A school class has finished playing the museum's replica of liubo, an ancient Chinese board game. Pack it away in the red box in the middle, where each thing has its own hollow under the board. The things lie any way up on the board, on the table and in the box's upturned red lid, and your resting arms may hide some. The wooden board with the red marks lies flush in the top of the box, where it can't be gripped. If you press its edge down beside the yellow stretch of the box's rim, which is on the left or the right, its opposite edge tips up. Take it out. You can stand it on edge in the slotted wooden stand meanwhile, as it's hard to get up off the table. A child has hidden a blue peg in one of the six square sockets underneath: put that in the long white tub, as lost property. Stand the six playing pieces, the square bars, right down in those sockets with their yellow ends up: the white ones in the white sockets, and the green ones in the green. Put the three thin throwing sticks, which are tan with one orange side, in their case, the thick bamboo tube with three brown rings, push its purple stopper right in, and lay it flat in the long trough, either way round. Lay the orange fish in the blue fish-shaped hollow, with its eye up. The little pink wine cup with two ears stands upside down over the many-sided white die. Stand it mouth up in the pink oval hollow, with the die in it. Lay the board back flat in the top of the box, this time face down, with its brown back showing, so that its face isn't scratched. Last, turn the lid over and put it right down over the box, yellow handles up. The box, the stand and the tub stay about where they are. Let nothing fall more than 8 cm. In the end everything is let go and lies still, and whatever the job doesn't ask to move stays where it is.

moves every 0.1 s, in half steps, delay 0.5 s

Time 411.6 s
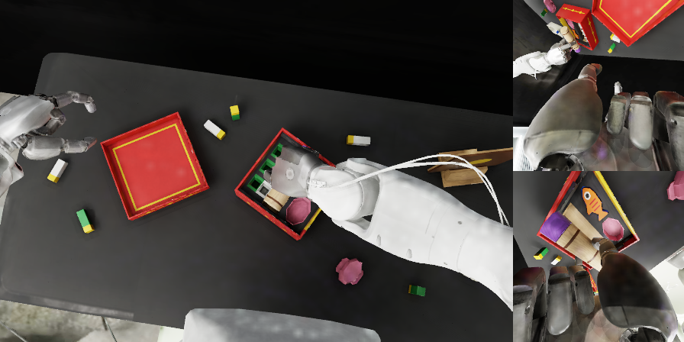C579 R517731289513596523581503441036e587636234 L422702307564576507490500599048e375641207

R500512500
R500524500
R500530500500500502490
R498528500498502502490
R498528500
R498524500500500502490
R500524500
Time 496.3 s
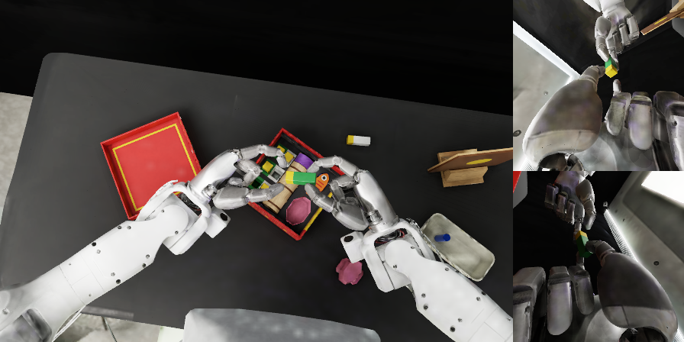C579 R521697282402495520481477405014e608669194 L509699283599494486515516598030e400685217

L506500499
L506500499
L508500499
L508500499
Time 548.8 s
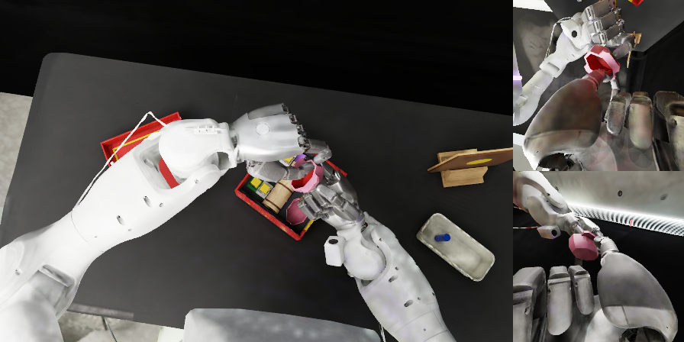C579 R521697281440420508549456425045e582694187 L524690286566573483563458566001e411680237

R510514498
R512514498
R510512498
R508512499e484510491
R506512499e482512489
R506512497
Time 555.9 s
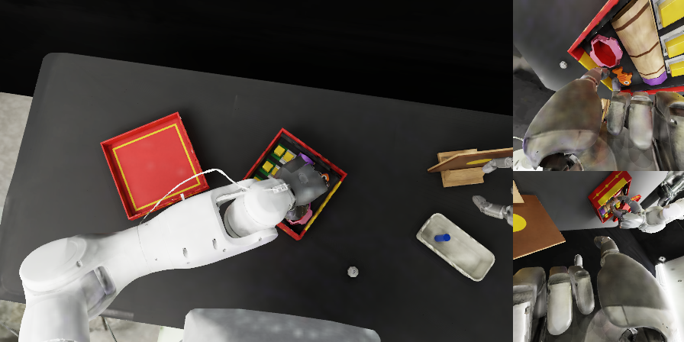C579 R600703279441577525460499408046e620647167 L526740278514599493553499585015e424686239

L498480502498500500507
L498476500498500500507
L500472500
L500472500
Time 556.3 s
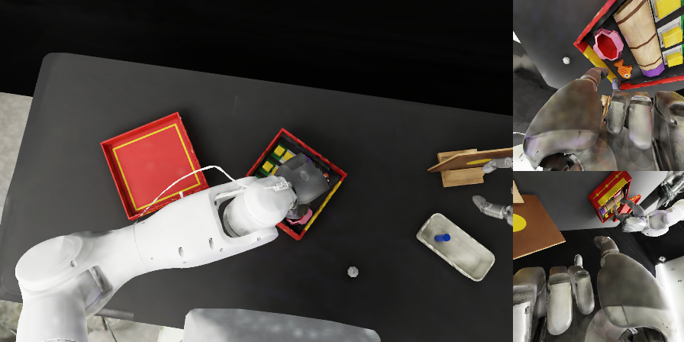C579 R600703279441577525460499408046e620647167 L526734278514599493553499585016e423685239

L500472500
L500472500
L500482500
L498494500
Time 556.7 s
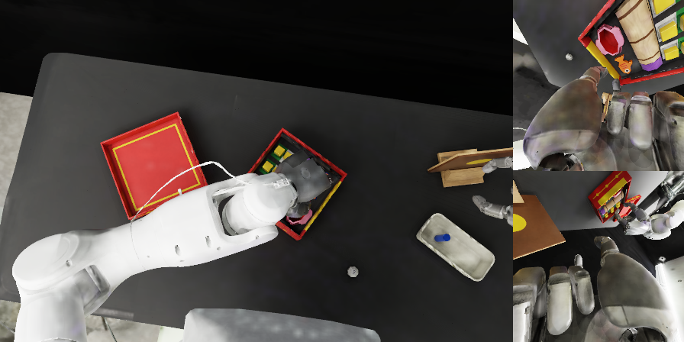C579 R600703279441577525460499408046e620647167 L526730278514599492553500585022e423684240

Le503508493
Le503508493
hold
hold
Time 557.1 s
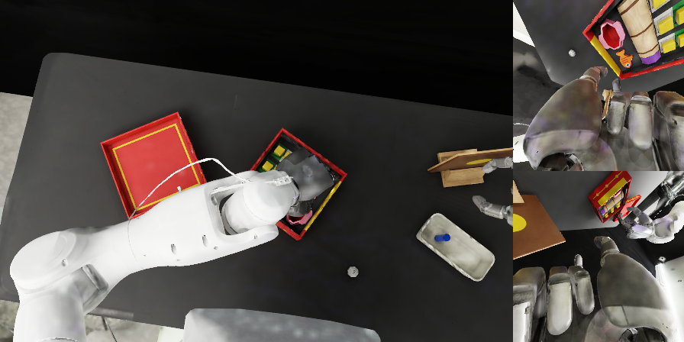C579 R600703279441577525460499408046e620647167 L526724278514599492553499585022e423683241

hold
L488508510498494498500e493500495
L452532541489480494500e469500483
L395560577482458487500e440498468
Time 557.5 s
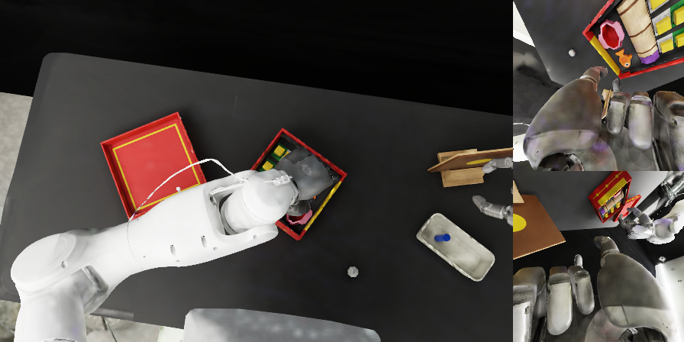C579 R600703279441577525460499408046e620647167 L526724278513599492552500585022e422684240

L337578605481442483500e415492452
L283582620485430482500e405482443
L242568619493424485500e404468439
L220546606505424491500e411458442
L231518586511432496500e427454450
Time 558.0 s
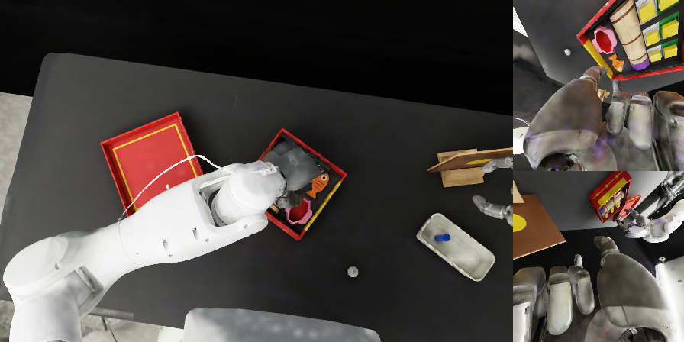C579 R600703279441577525460499408046e620647167 L519728284519598489542502591022e418683237

L279498560512450500500e447460462
L361492532510470500500e468472479
L445496511504488501500e488488492
L490500502
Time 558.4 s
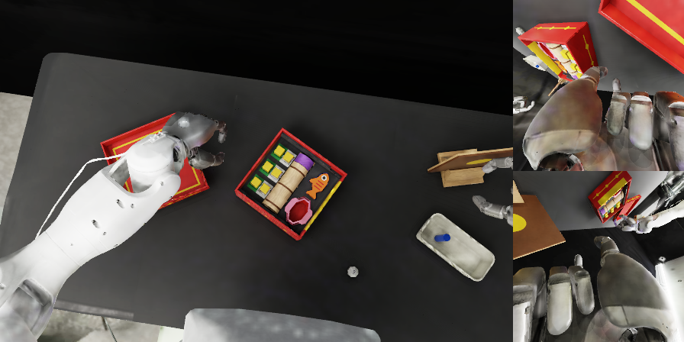C579 R600703279441577525460499408046e620647167 L472742309536593496492507599022e400679226

hold
hold
hold
R496506499500498498500e500502500
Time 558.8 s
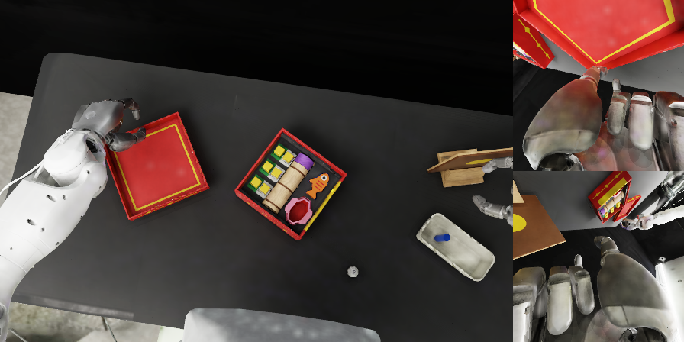C579 R600703279441577525460499408046e620647167 L434743320536592515462500592022e390672219

R481524493501492494500e499506504
R461546486500482488500e498510511
R441564478499474482500e497516517
R426574472500466478500e495520521
R412582462500456476500e495522527
R403584454502448473500e494522534
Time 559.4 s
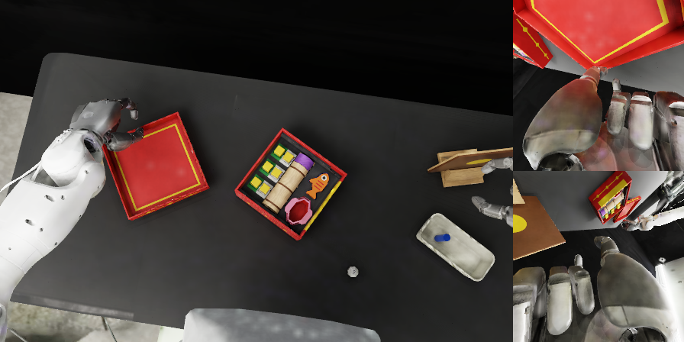C579 R599704279442578524461500408046e620647168 L433743320535592515461500592022e389672219

R402584446504442473500e494520536
R404580437506438475500e493516540
R411572432508436476500e493512540
R423564430508436476500e493510540
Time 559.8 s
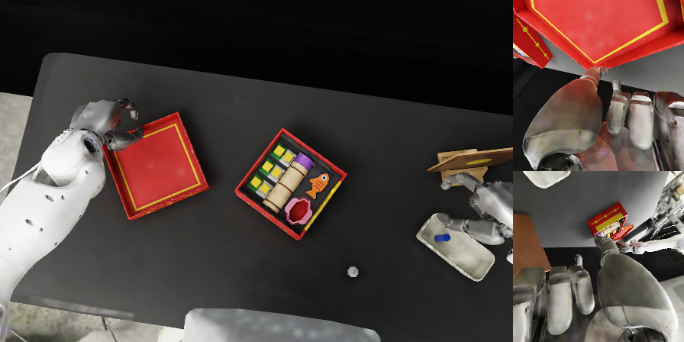C579 R586720273451586511483503402046e620651171 L433743320535592515461500592022e389672219

R439556429507438479500e492506538
R454546435507444483500e494502534
R469536447506454485500e495500529
R481526461504466489500e496500523
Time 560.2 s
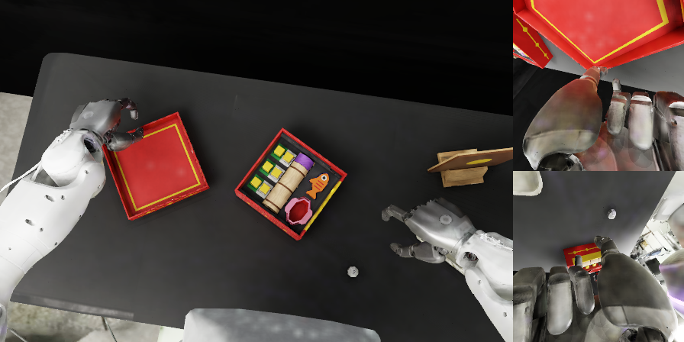C579 R566738259468595495527504404046e618654179 L433743320535592515461500592022e389672219

R490514477503480495500e498500513
R495504493502492498500e499500504
hold
hold
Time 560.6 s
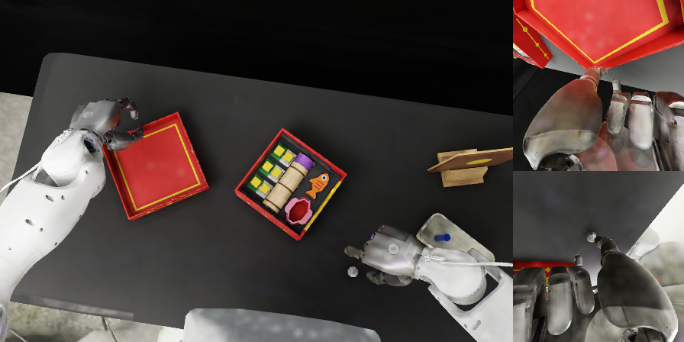C579 R554750244487599490566501425046e617655186 L433743320535592515461500592022e389672219

hold
hold
R498512502500502500491
R499522504500504500491
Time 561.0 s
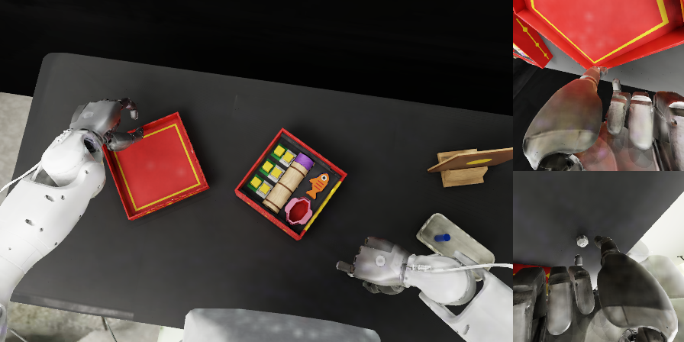C579 R552753240492599491575500434046e616656188 L433743320535592515461500592022e389672219

R498522502
R498522500e494496525
R498522500e493494532
R499512506
R498510500
R500506500500500500462
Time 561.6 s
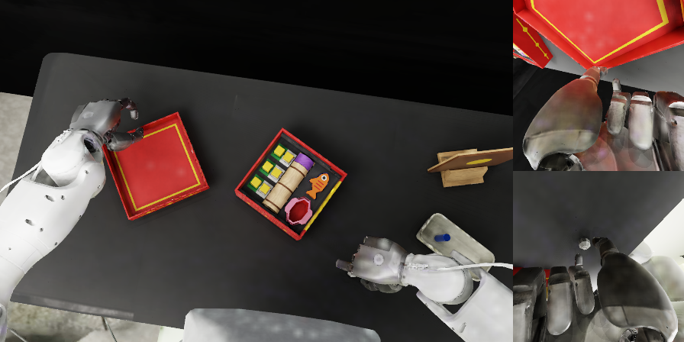C579 R552756241492599491574500432038e615657190 L433743320535592515461500592022e389672219

R500502500500500500462e500494510
R500500500500500500485e499494508
R500500500500500500485
R500500500498500500485
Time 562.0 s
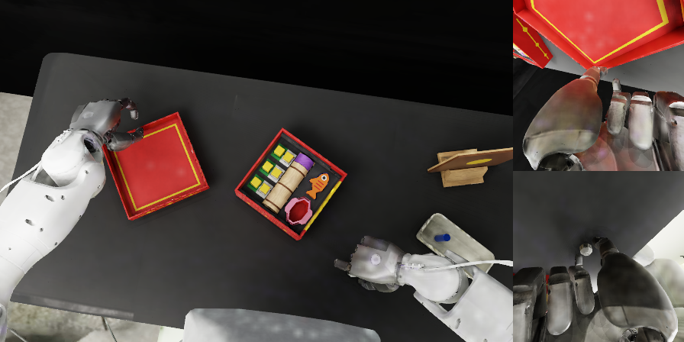C579 R552759241492599491574500432038e614657194 L433743320535592515461500592022e389672219

R500488500
R500476500
R502472500
R502472500
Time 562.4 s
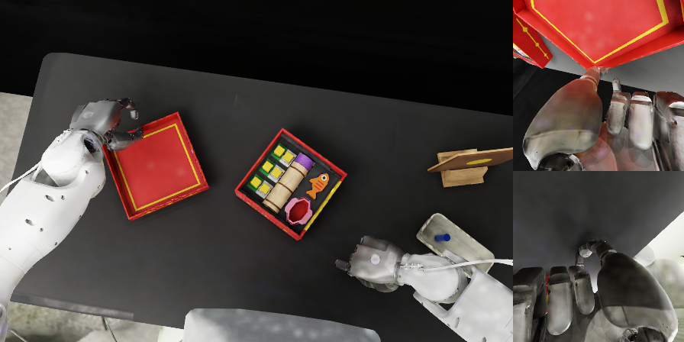C579 R552760241492599491574500432017e614656195 L433743320535592515461500592022e389672219

R502472500e507470507
R502472500e508466509
R501468506
R500474502
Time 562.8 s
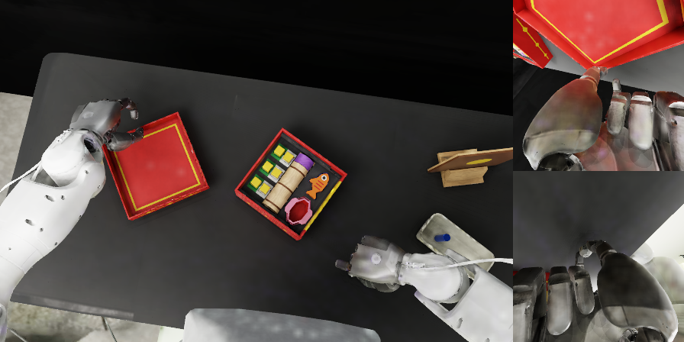C579 R552756241492599490574499432017e615654194 L433743320535592515461500592022e389672219

R502476500
R502472500
R500472500
R500472500e506474499
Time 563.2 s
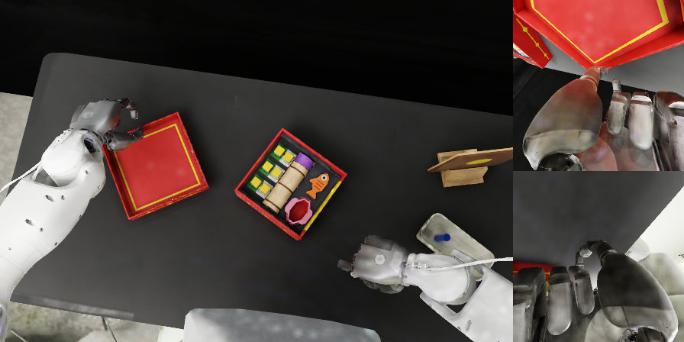C579 R552750241492599490574499432017e617649194 L433743320535592515461500592022e389672219

R502472500e504472501
R501468506
R500472502
R502474500
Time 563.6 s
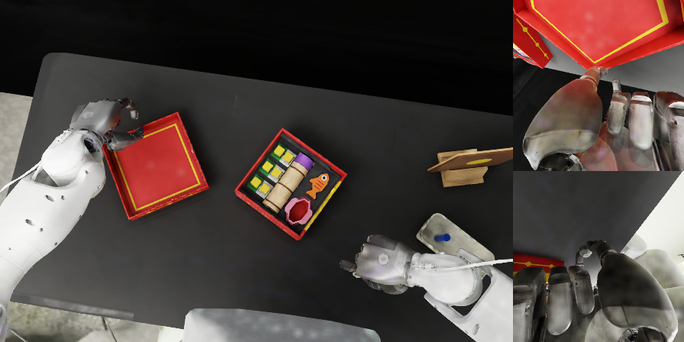C579 R552745241492599490574499432017e618646192 L433743320535592515461500592022e389672219

R502486500
hold
hold
hold
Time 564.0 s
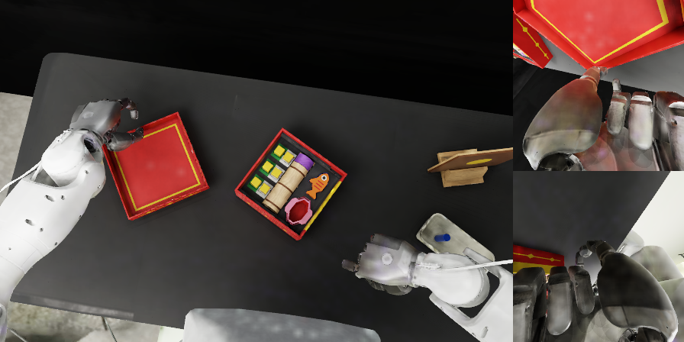C579 R552739241492599490574499432017e619642191 L433743320535592515461500592022e389672219

R495502505502502500490e498504502
R478504524504508497490e494516513
R457508548505516495490e487532529
R438510563507524495490e478548538
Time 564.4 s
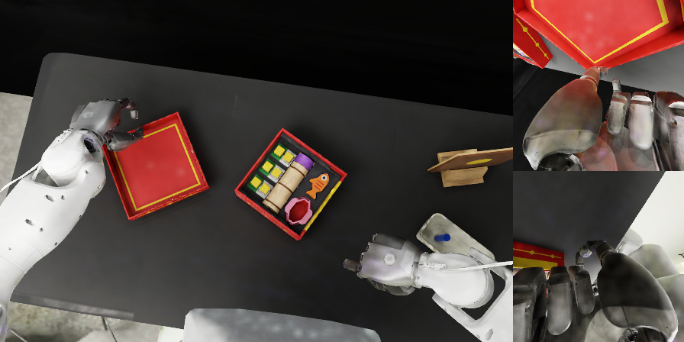C579 R552737241492599490574499432017e619641190 L433743320535592515461500592022e389672219

R421508572509532494490e470564540
R413502574507536495490e460578537
R414496569506540497490e452588530
R423492560506544497490e446590517
R439490547502546498490e444588505
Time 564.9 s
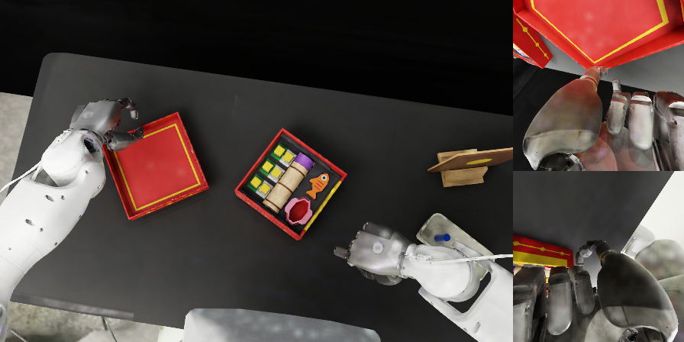C579 R546737249494600495567500426017e617646194 L433743320535592515461500592022e389672219

R457490536498544498490e445580497
R473494523496538499490e450568490
R486498513494528499490e460550489
R495500505496516501490e476530490
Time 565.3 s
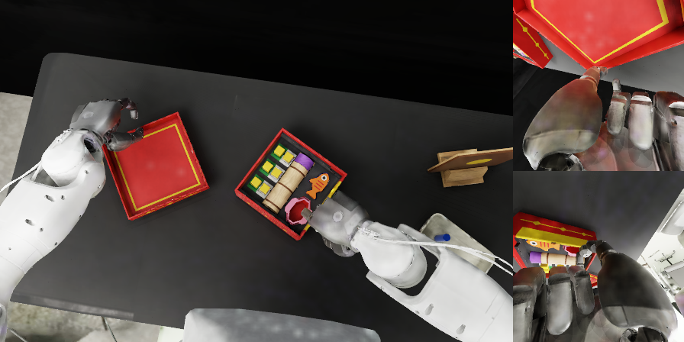C579 R529737265498600502543503410017e609662201 L433743320535592515461500592022e389672219

R498500500498506500490e491512495
hold
hold
hold
